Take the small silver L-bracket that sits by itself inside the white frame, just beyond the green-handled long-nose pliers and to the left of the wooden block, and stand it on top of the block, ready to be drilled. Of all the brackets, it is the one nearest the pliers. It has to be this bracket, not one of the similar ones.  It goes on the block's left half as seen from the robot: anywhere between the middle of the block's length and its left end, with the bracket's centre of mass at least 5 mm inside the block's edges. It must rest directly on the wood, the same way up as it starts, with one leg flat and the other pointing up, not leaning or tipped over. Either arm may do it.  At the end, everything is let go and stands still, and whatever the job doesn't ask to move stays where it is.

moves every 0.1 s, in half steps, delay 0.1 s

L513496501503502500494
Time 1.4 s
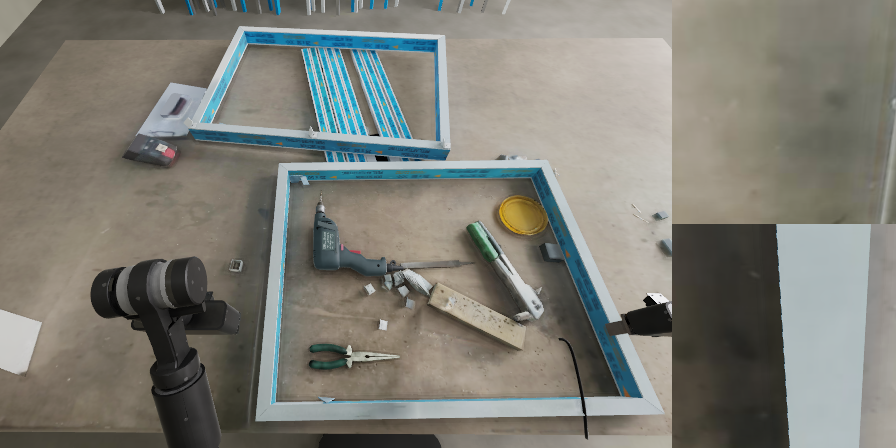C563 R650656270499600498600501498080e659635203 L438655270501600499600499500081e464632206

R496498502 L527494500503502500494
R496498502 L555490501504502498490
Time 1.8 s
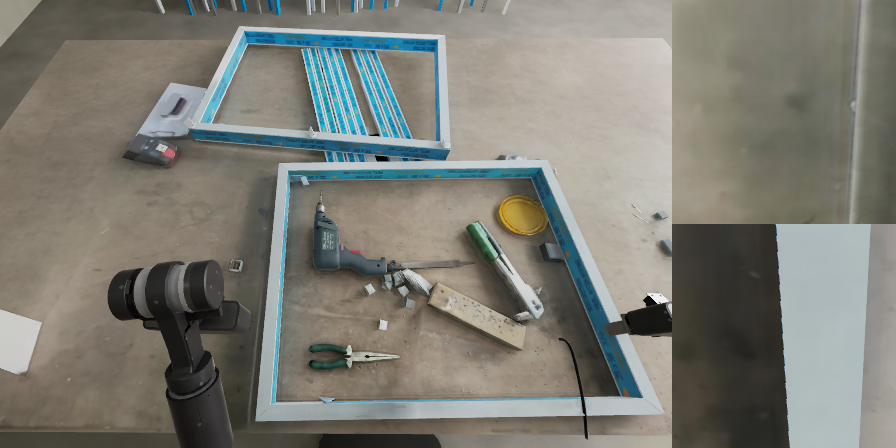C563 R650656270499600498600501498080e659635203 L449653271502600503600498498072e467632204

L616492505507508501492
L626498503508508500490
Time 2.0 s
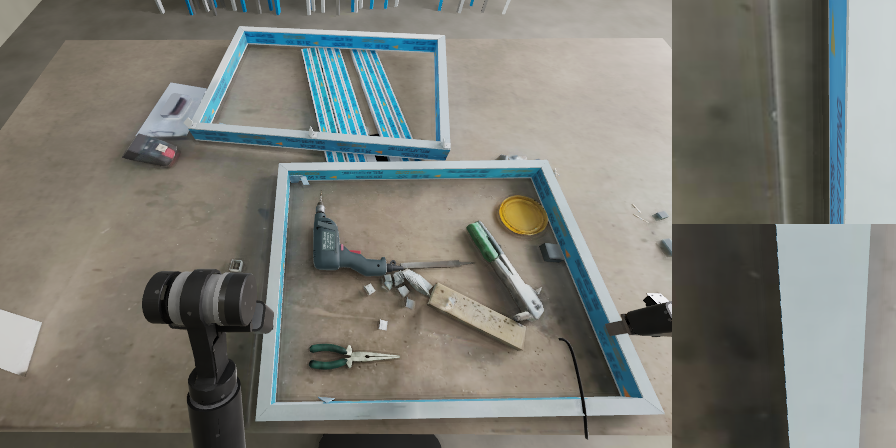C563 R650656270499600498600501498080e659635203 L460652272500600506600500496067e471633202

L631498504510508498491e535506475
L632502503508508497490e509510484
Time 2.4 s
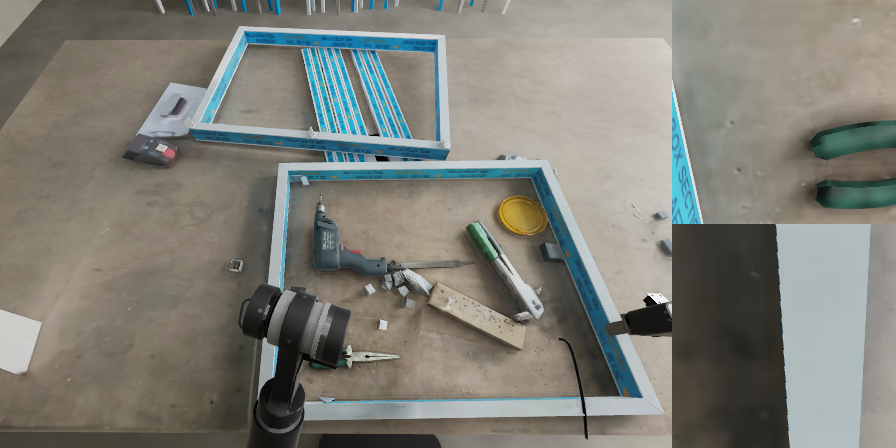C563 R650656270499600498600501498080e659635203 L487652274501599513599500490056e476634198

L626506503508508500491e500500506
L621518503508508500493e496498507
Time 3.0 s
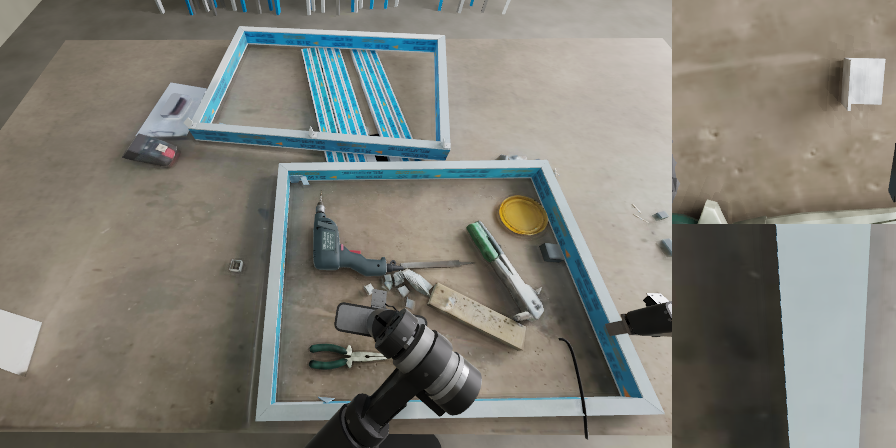C563 R650656270499600498600501498080e659635203 L524660275504598522598500482048e478633200

L528518501
L513506501
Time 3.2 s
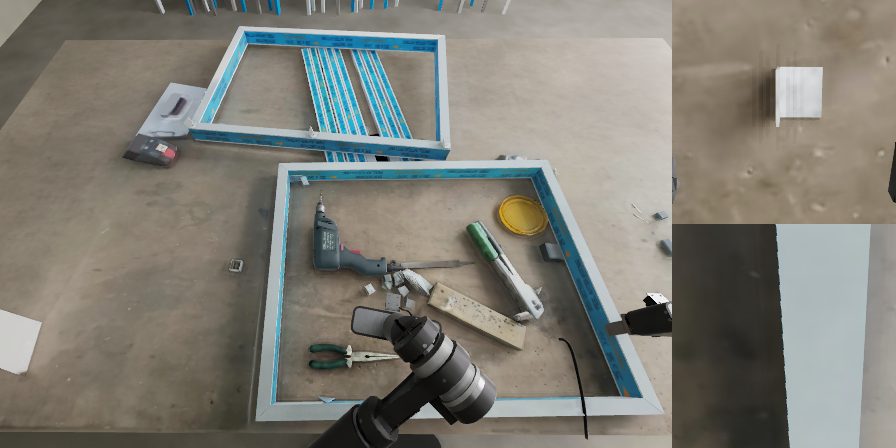C563 R650656270499600498600501498080e659635203 L526662276503598522598501482048e477633200

L504498498e492498506
Le491500508
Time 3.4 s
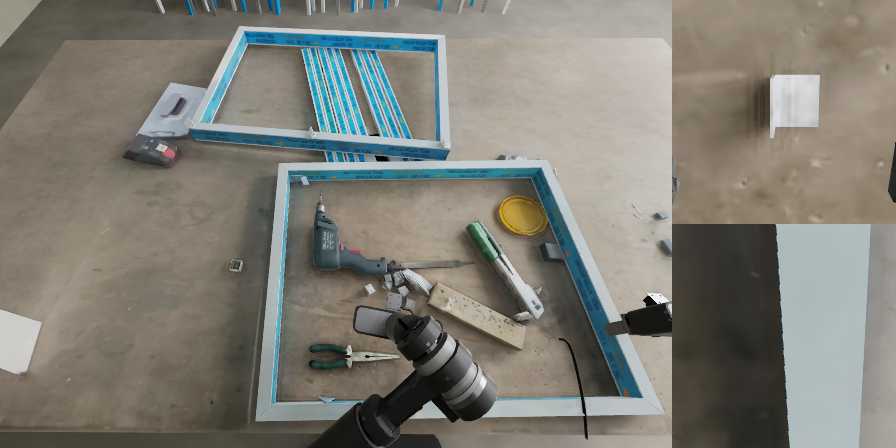C563 R650656270499600498600501498080e659635203 L527663275504598521598500482048e476633201

hold
hold
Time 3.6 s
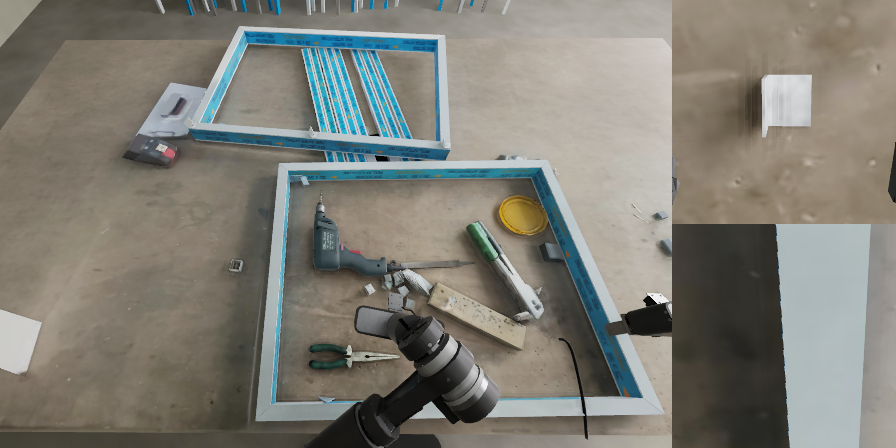C563 R650656270499600498600501498080e659635203 L527663275503598522598501482048e476633202

hold
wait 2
L497514500501500501488
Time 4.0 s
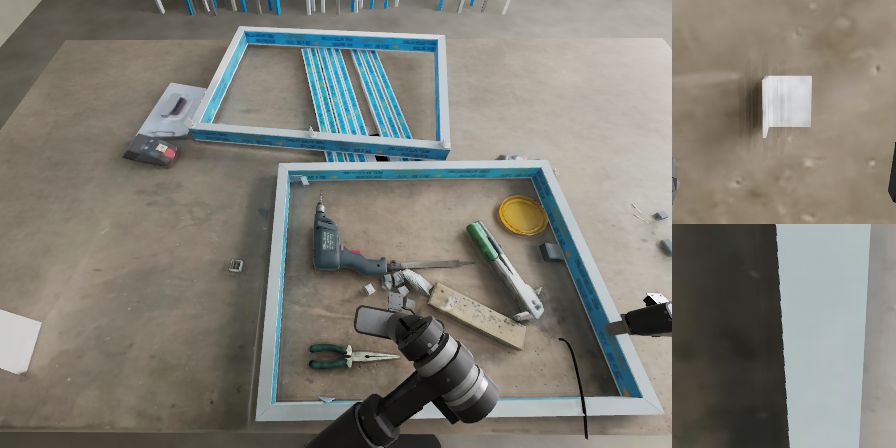C563 R650656270499600498600501498080e659635203 L527662275503598522598501482048e476633202

L493528502501500501488
L489548501500502500487e451512510
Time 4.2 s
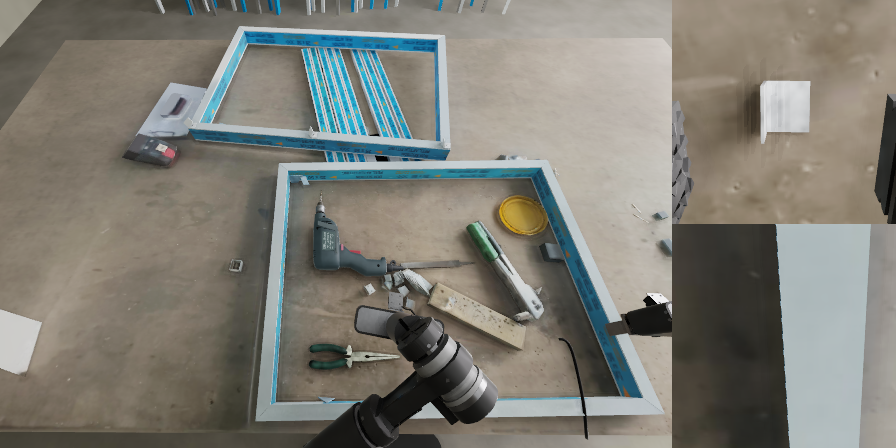C563 R650656270499600498600501498080e659635203 L527664276504597523598501482039e474634202

L487562499500502500490e439512515
L482550502500500503495
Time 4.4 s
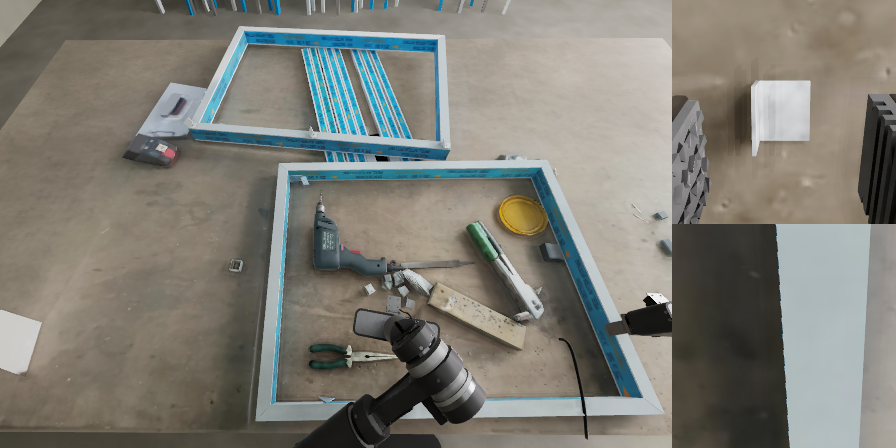C563 R650656270499600498600501498080e659635203 L526671276505597523598500481032e469635202

L492532500
L499518499e470496519
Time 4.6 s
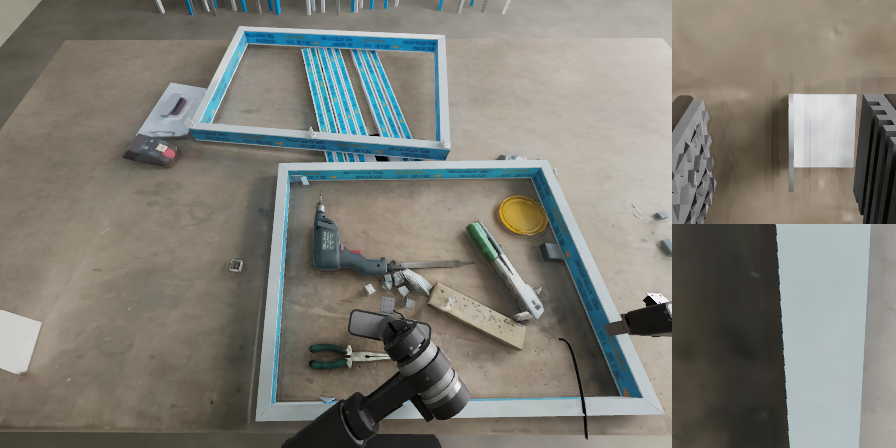C563 R650656270499600498600501498080e659635203 L525674276504597523598500482032e466635203

L499512499e466492526
L493504505500502503469
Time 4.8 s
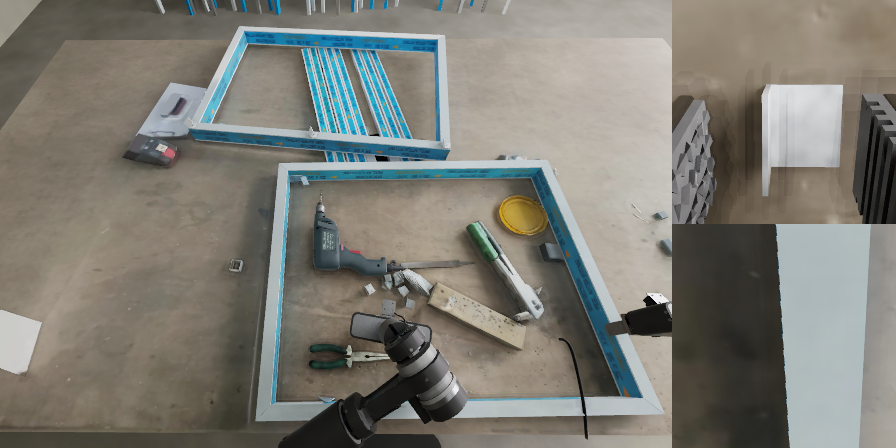C563 R650656270499600498600501498080e659635203 L525676275504597522598500482031e464635204

L496502502500500500469
L500500500500500500486
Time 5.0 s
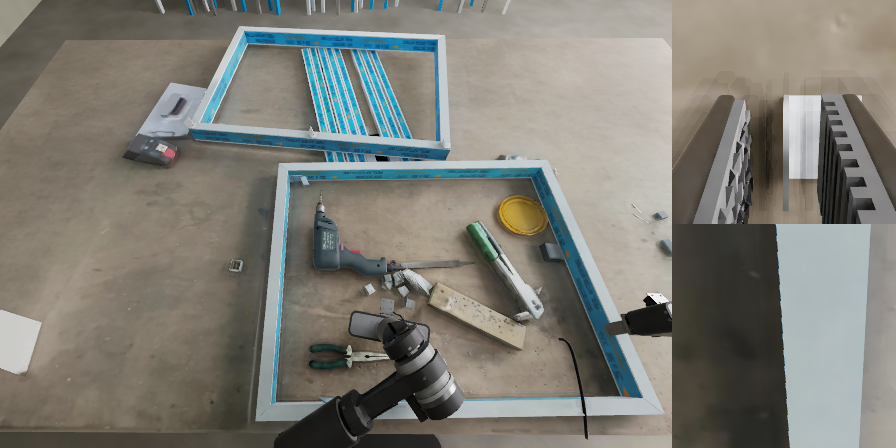C563 R650656270499600498600501498080e659635203 L525676276504597522598500482001e462635205

hold
hold
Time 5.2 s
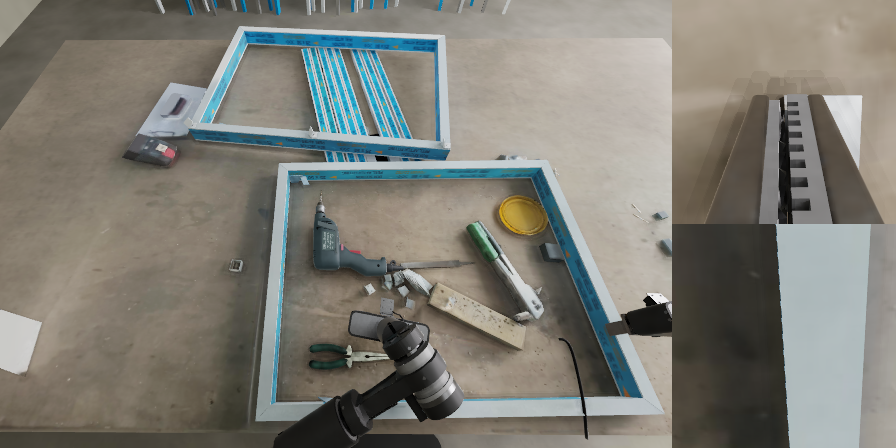C563 R650656270499600498600501498080e659635203 L525676276504597522598500482001e462635205

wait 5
L500490500
L500478500
L506458503
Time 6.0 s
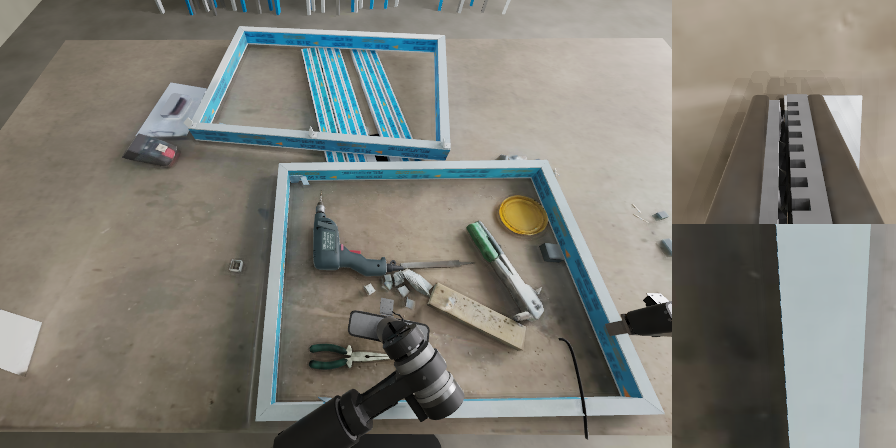C563 R650656270499600498600501498080e659635203 L524675276503598522598501482001e463634206

L513444506e501476535
L516454509e498476536
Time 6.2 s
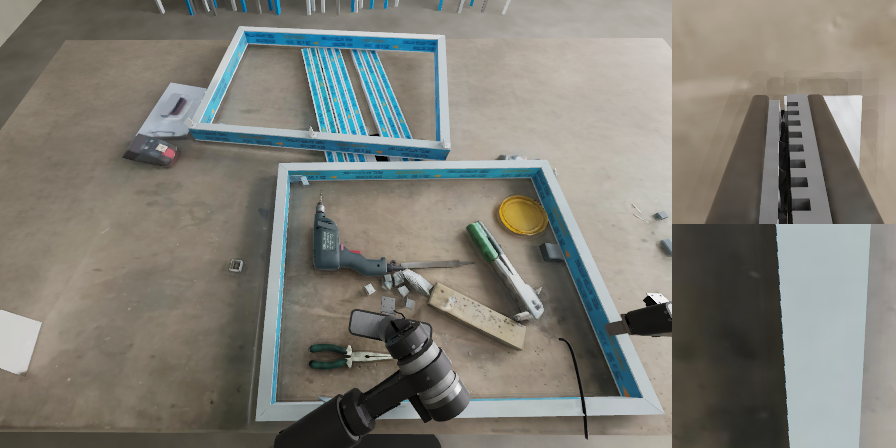C563 R650656270499600498600501498080e659635203 L527669275504598521598500482001e463632209

L513470512
L509486505
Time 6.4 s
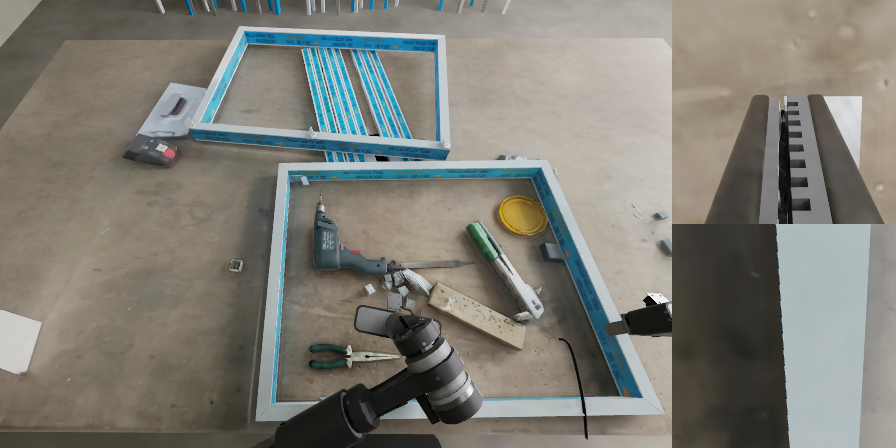C563 R650656270499600498600501498080e659635203 L527666277504597522598501481001e464630211

L501496501
L500500500
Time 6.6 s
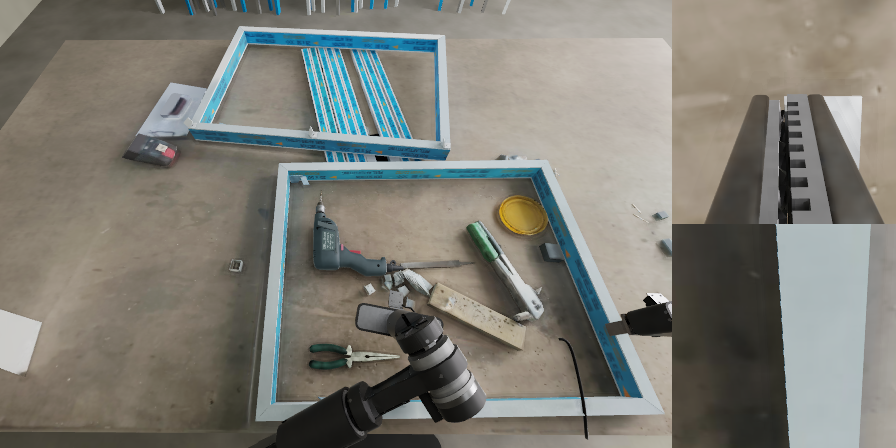C563 R650656270499600498600501498080e659635203 L528665277504597522598501481001e464630212

hold
L513498504500506500500
L525498509500512500500
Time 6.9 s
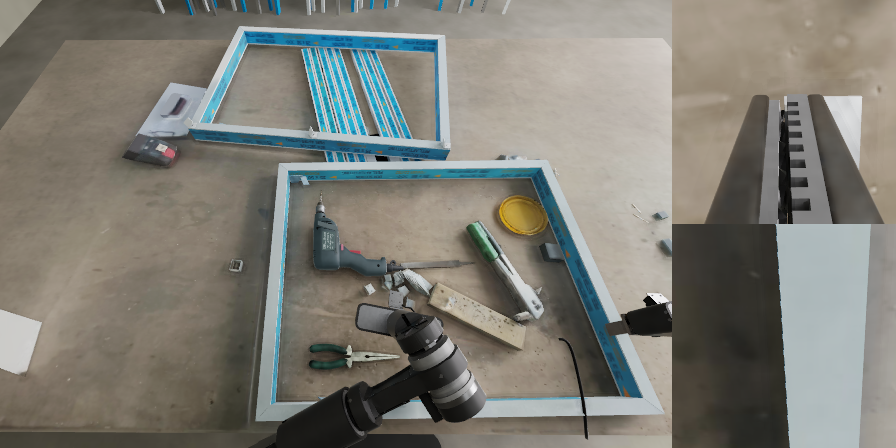C563 R650656270499600498600501498080e659635203 L528665277504598522598501480001e464629212

L552498520500518500500
L575496527500524500500e531456541
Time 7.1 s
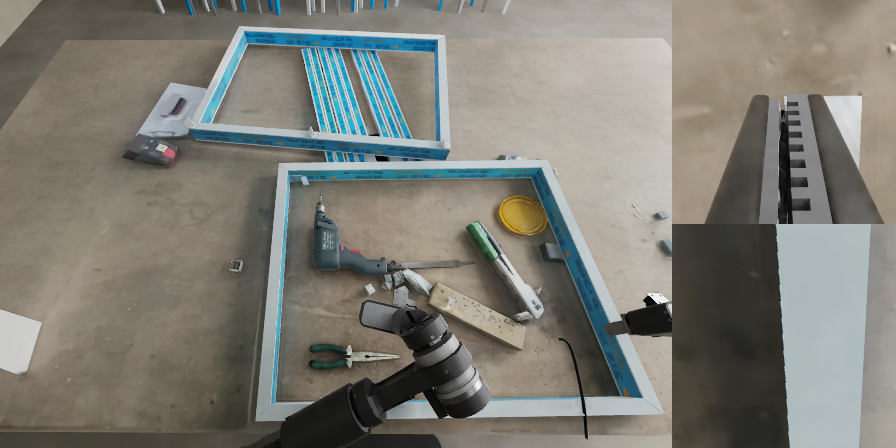C563 R650656270499600498600501498080e659635203 L533666279505598521596501474001e467627215

L592494532501526501500e544444547
L597492538503528500500
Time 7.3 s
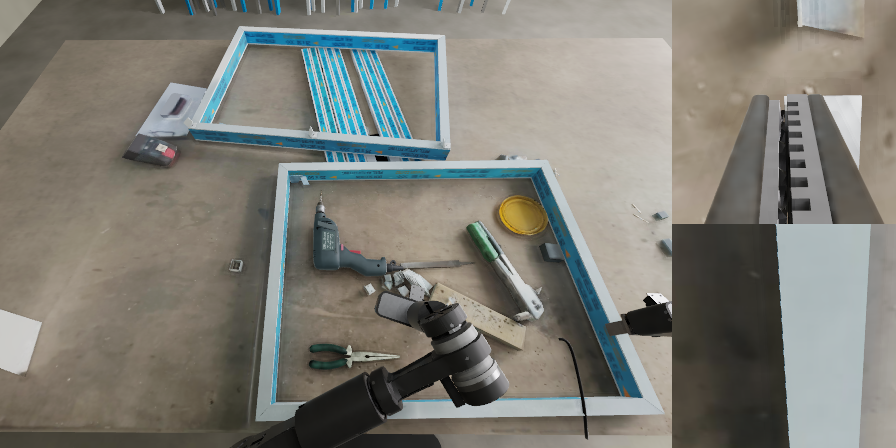C563 R650656270499600498600501498080e659635203 L543666282507598520593501464001e471621219

L600492536500528500500
L597492533500526500500
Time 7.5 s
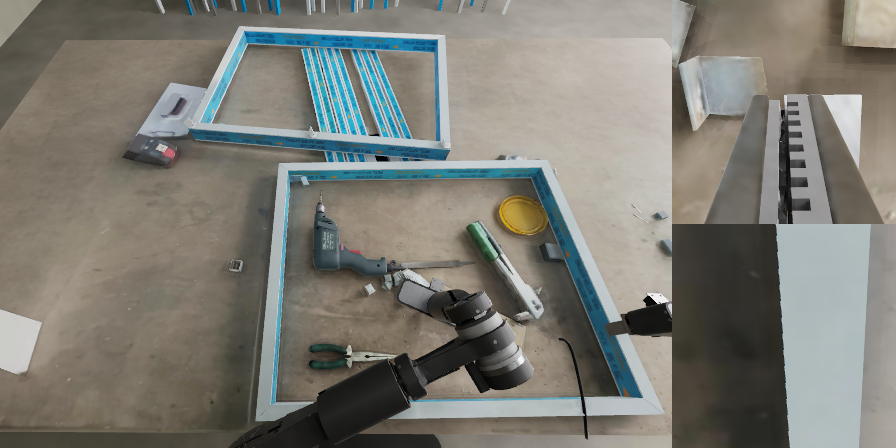C563 R650656270499600498600501498080e659635203 L553666286510598519589500454001e477614223

L576502525503522500500
L547516526503518503500
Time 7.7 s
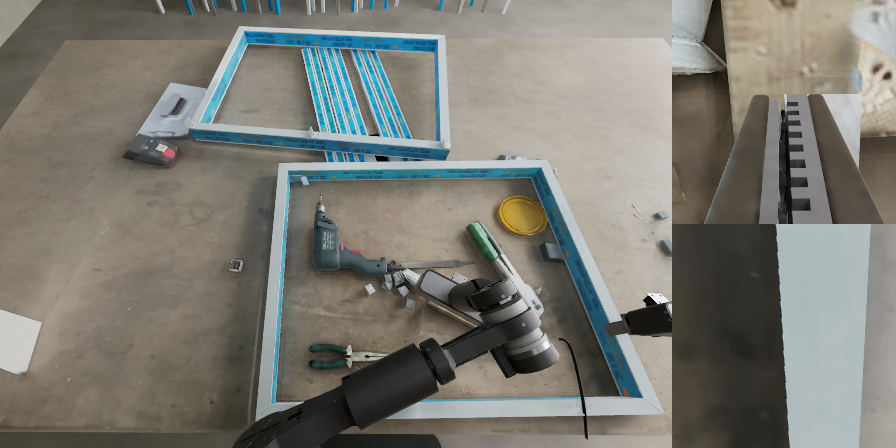C563 R650656270499600498600501498080e659635203 L563666288513597519584499446001e481605228

L521520516503510503500
L499518513
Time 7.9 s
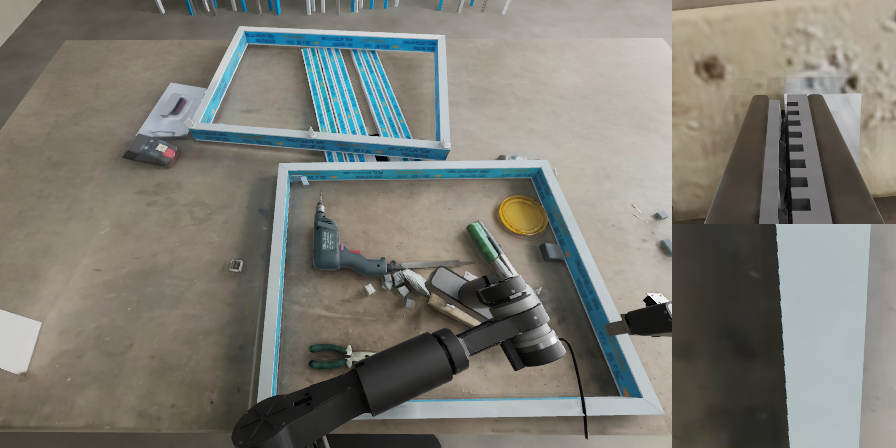C563 R650656270499600498600501498080e659635203 L566668290513597519582500443001e483600231

L500516503
L500510500
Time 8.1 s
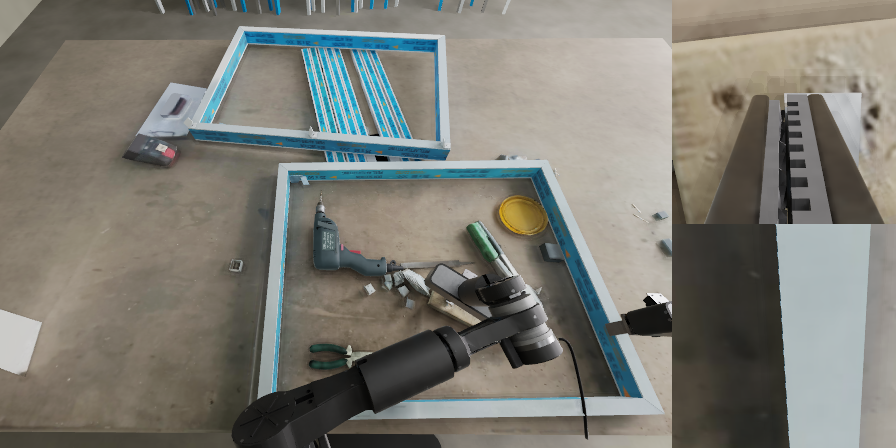C563 R650656270499600498600501498080e659635203 L565670290512597519582501443001e483599232

L500504500
hold
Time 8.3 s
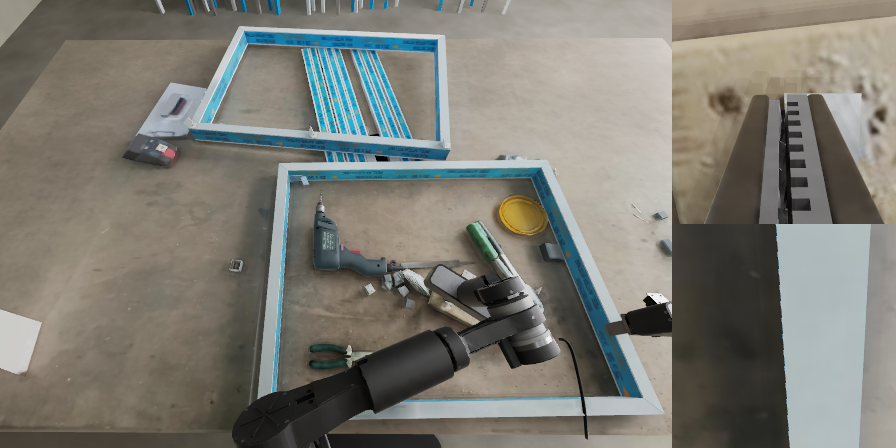C563 R650656270499600498600501498080e659635203 L566671290512597519582501443001e483599232

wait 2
L500502500500502500514
L500500500500502500514
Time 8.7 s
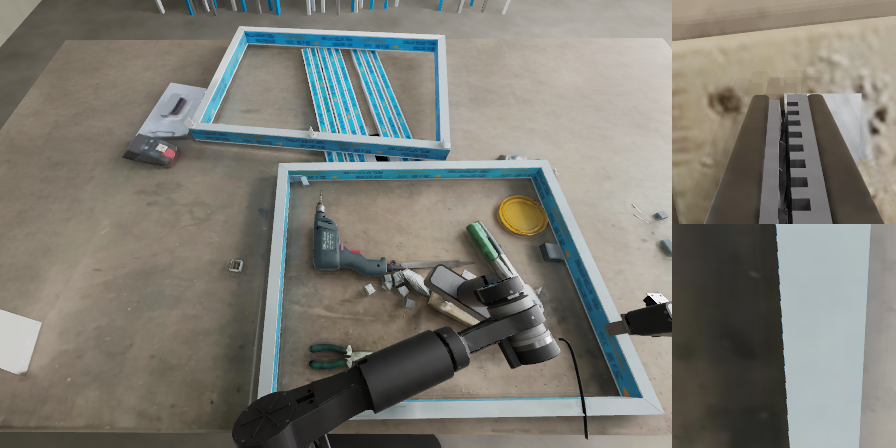C563 R650656270499600498600501498080e659635203 L566671290512597519582501442008e483599232

L500500500500500500506
hold
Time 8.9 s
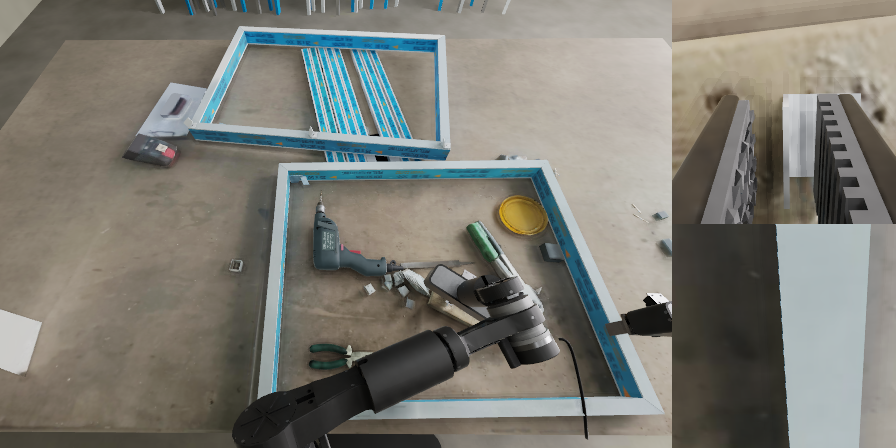C563 R650656270499600498600501498080e659635203 L566671290512597519581501442013e483599232

hold
hold
L497486497500500500512
